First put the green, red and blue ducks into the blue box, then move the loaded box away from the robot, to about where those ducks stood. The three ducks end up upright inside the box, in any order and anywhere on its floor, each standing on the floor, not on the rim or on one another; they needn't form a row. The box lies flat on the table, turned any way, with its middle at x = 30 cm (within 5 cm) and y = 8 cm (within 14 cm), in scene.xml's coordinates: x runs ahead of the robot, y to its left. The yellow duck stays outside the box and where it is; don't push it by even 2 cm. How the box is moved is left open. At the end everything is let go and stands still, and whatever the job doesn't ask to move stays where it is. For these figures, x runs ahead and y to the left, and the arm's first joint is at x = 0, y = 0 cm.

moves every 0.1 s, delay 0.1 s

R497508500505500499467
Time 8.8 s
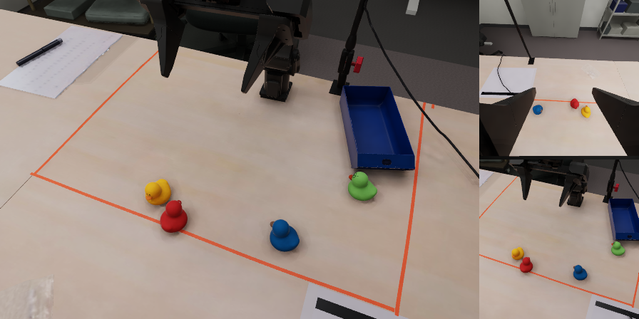C550 R484551322474565428406501534087

R494516500509499498468
R488533500518499495484
R485545499525499494505
R481556500531498492500
R479561500534497491500
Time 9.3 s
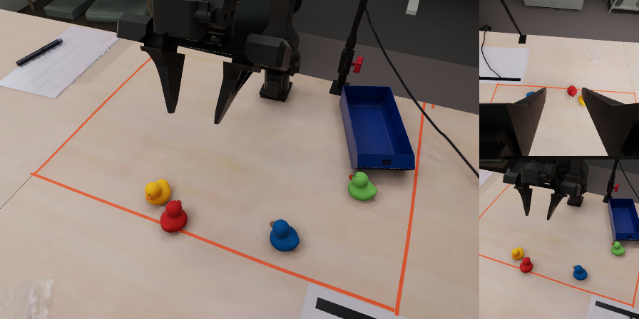C550 R479566322481584449405498532053

R477564500536497489500
R477564500536497489500
R479557501532497490500
R482551501529497491500
R486536500520498493500
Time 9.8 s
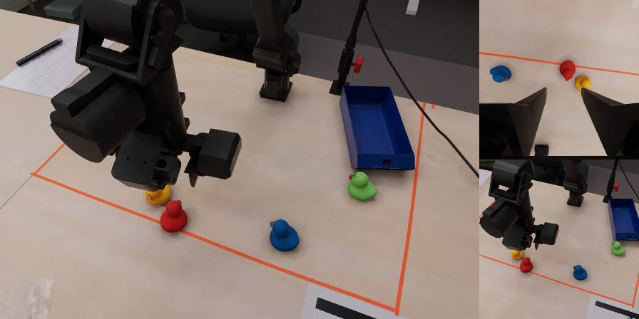C550 R468600323502600509403500525053

R490524500514499495500
R495510500506500498500
R498503500
hold
hold
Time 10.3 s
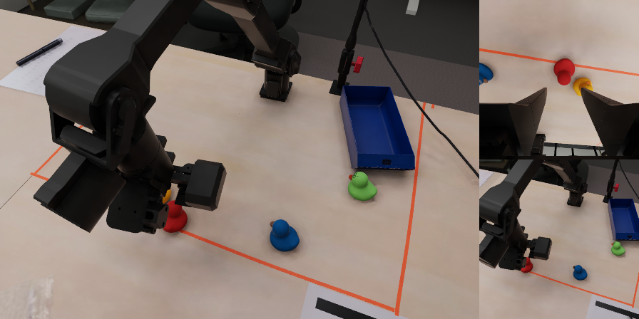C550 R465606323507597522403501524053

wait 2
R499505502500498500500
R499511503500497500500
R499515502
R499516501500498501500
R499515500
R499513500
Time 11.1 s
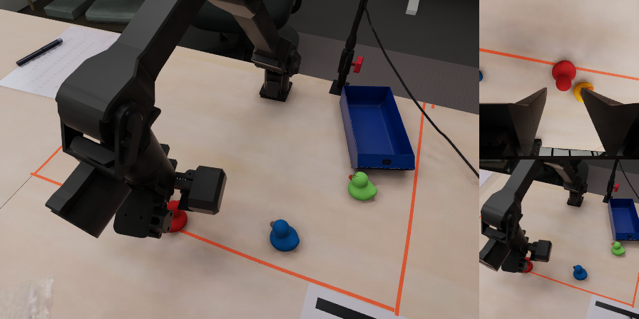C550 R465612324505598521402501521053

R499508500500500500493
R500507501500500500493
R500504500500500500467
R500503500500500500472
R500501500500500500481
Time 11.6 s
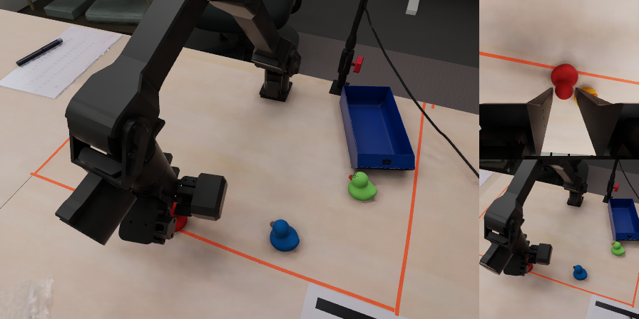C550 R465616324505598521402501520027

hold
hold
hold
R500492500500500500506
R500483500
R500472500
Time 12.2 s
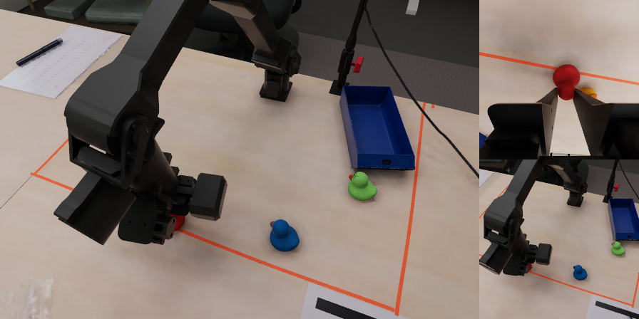C550 R465614324505598521402501520019

R500465501
R501469501
R503477503498501501500
R502490502
R500496501
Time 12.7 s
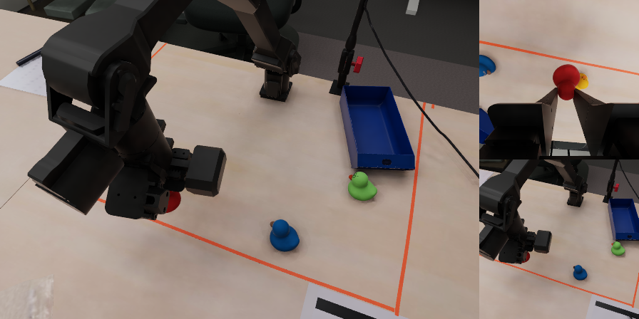C550 R465601324504598520402500520019

R500500500
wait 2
R504500503
R508500505500501500500
R518501512500504500500
R526501516500505499500
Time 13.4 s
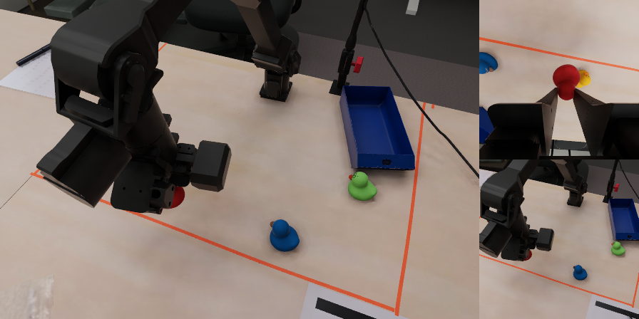C550 R468600326504598520402500522019

R536501522501507499500
R542501526501508499500
R549502530501509499500
R552502533500510498500
R556502536501511498500
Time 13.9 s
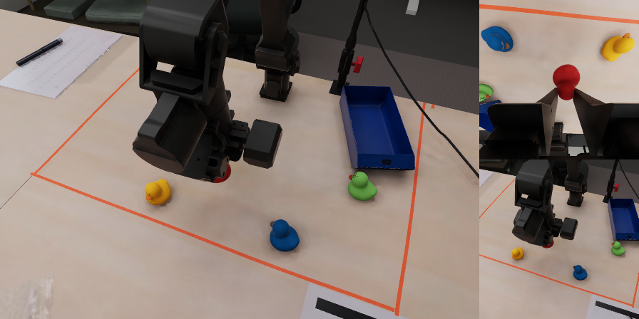C550 R488600339508598521406500534019

R559502537501511498500
R562501538501511498500
R563501539502511498500
R562501539502511498500
R561501539502512497500
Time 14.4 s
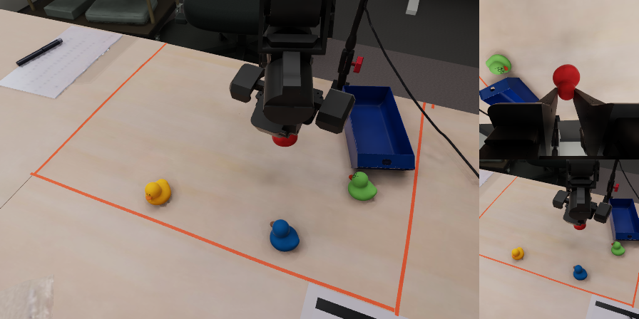C550 R518600358513597521414501551019

R558500537502511498500
R556500535503510498500
R550500532503510498500
R546500530502509498500
R538500524502507499500
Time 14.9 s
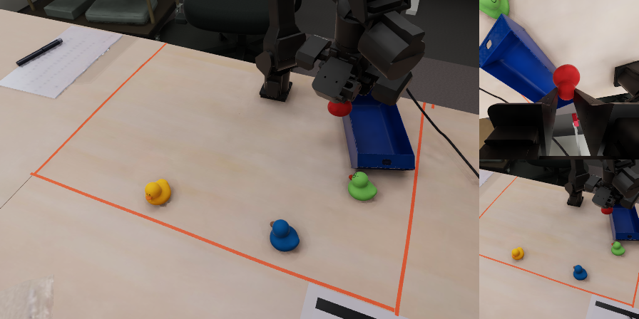C550 R546600375519596522425500566019

R532500521502506499500
R521500514501505499500
R515500509
R507499503
R502500501
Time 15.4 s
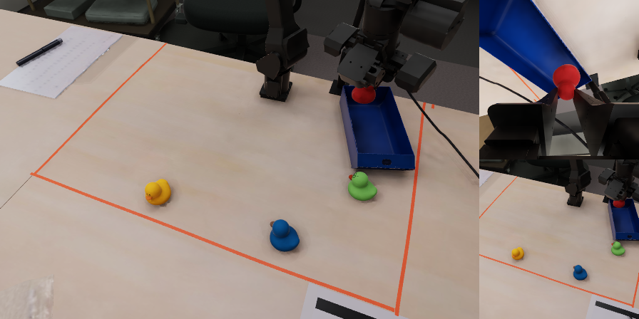C550 R558600383521595521430500571019

hold
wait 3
R502506500501501500500
R504512499
R504519499500502500500
R503521500
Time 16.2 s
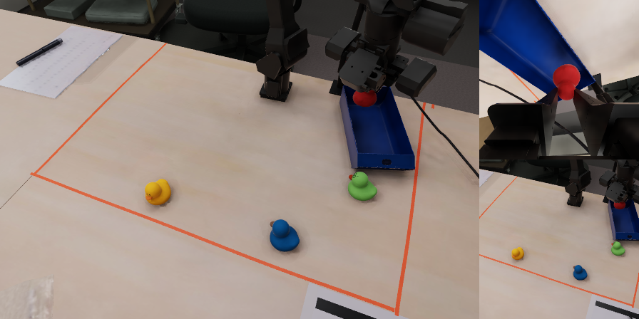C550 R559603383522595522431499572019

R501521500
R500519500
R500515500
R500512500
R500508500
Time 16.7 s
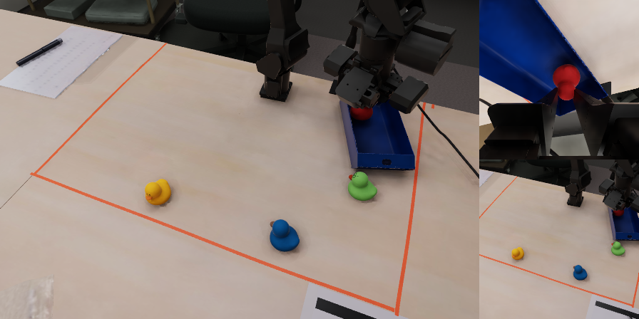C550 R560612383522595521432500573019

R500506500
R499504500500500501518
R500503500500500500518
R500501500500500500510
hold
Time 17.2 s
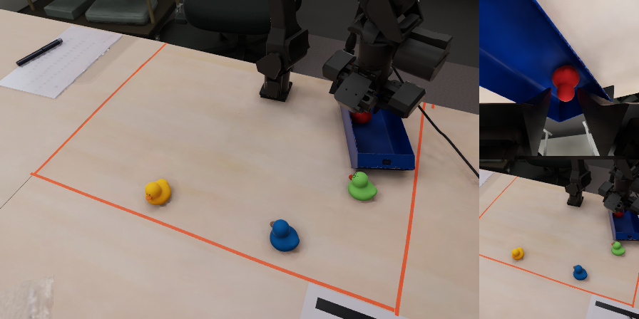C550 R560615383522595521432500573038

hold
hold
R500493500
R500486500
R499477499
R499473499
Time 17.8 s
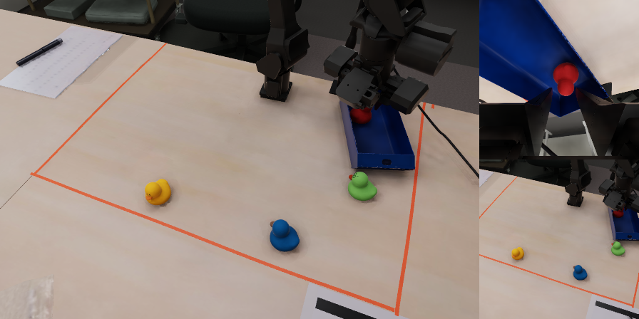C550 R560611383522595521432499573036

R495480492498496500518
R490490487497491500518
R482497476495485499507
R477499469493481499500
R470500461491475500500
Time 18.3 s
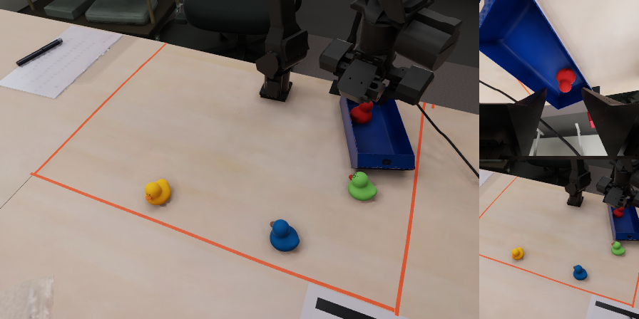C550 R555604376520596520422504562054

R467500456490472501500
R463499450490468501500
R461500448490466501500
R459500446491465502500
R458499445491464503500
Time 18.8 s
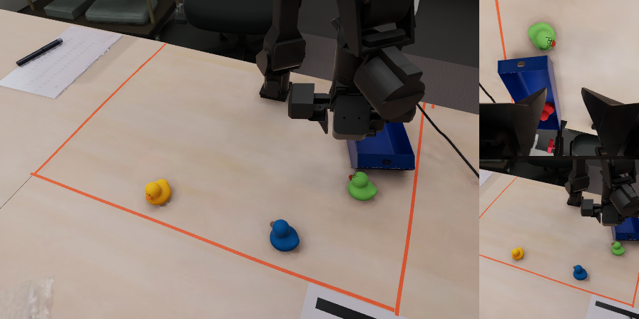C550 R537604352513598512401511513054

R459499446492465503500
R460499447493466503500
R464499451494468504500
R466499455495470504500
R471499462496475504500
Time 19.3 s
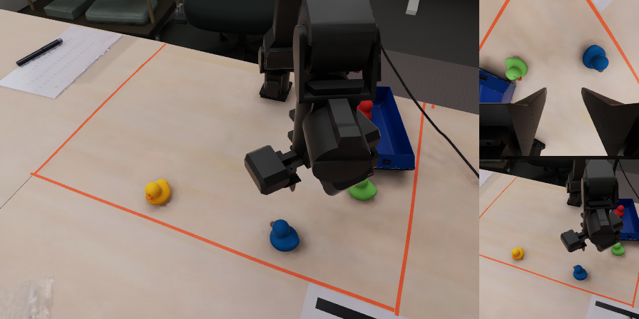C550 R516605324503600504413505450054

R475499467496479503500
R484499478498485502500
R489499485499491502500
R495500494500496501500
R499501498
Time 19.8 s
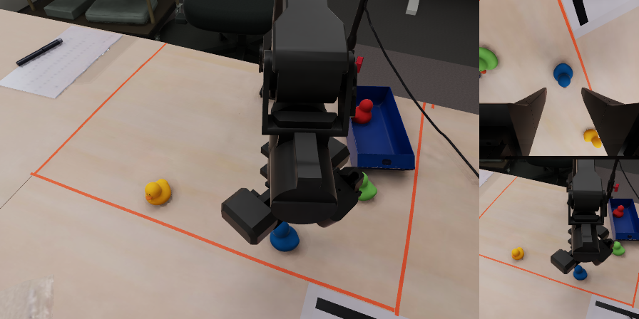C550 R508605313500600501427501432054

hold
hold
R499506500
R498512500
R498517500
R499520499
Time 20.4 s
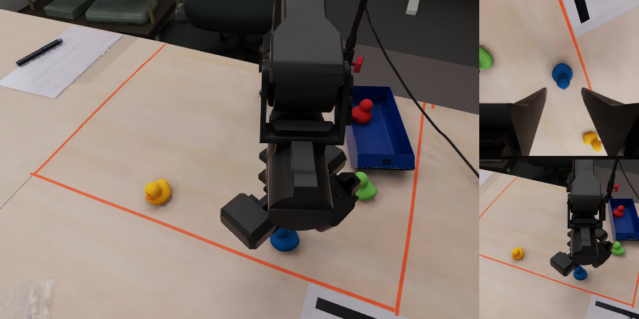C550 R508608313500600501427501432054

R500518499
R500515500
R500511500500500500493
R500509500500500500493
R500505500500500500462
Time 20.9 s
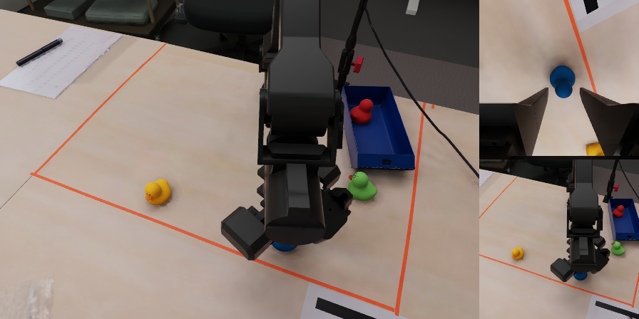C550 R508615313500600501427501432046

R500504500500500500465
R500502501500500500476
hold
hold
hold
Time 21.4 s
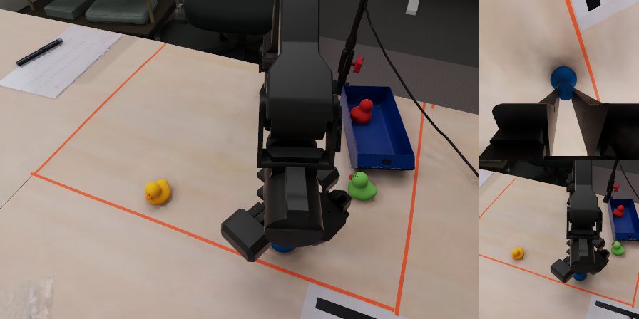C550 R508616313500600501427500432014

R500500500500500500506
R502492502
R503483503500502500500
R511470512500509499500
R519463521500516499500
R531468533500524499500
R537476541500529499500
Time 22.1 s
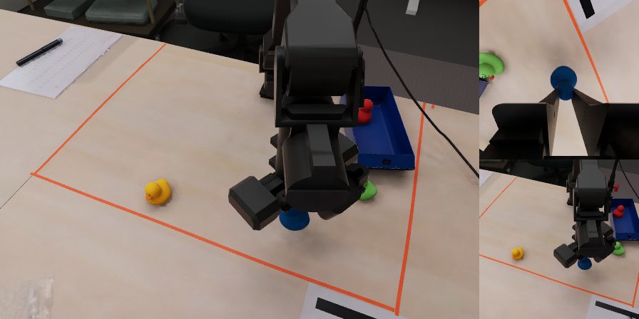C550 R513604320500600501418501443014

R544489548500534499500
R547497551500537499500
R549502554501539499500
R550501555501540499500
R548500553500538499500
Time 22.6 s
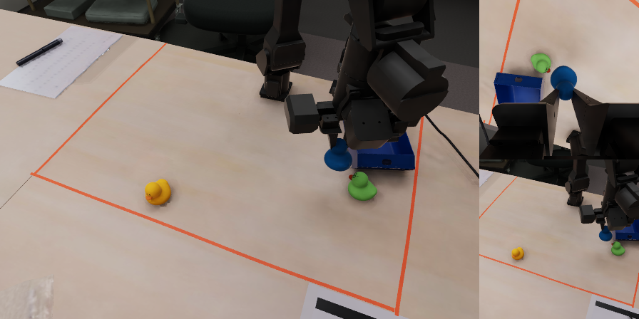C550 R536600344500600502400500501014

R547500551500537498500
R540500544500532499500
R535500538501527499500
R523500526501519499500
R516499517500513499500
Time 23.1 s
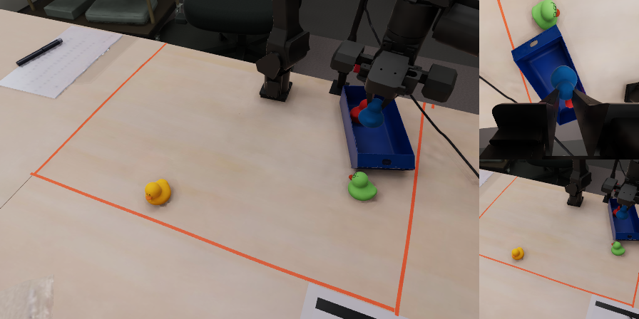C550 R557599368500600502418499557014

R507500508500506500500
R503500503
hold
hold
hold
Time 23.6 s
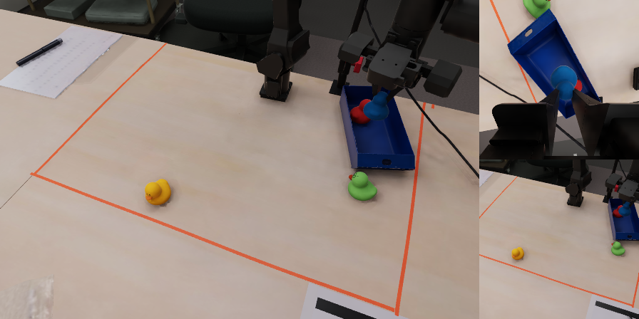C550 R559599370500600502421499561014

R501506499
R502512499
R502520499
R502523499
R501522500
R501519500
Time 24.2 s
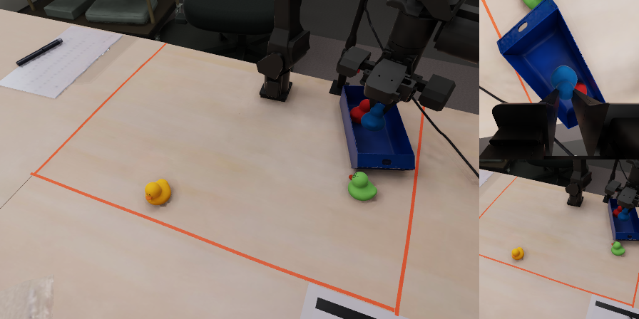C550 R560607370500600502421499561014

R500516500
R500513499
R500509499
R500507500
R500504500500500500523
